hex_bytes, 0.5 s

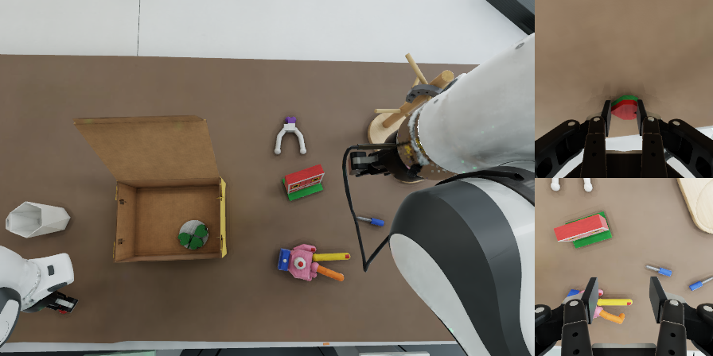R 203 480 90, -1 100 1, 100 1 4, 50. L -495 733 -207, -14 89 -43, 95 0 -30, 32. Camera 751, 2 99 15, 100 -2 0

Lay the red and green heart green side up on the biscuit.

7456DB818A298E77456D175887F6057807E57EDFFD
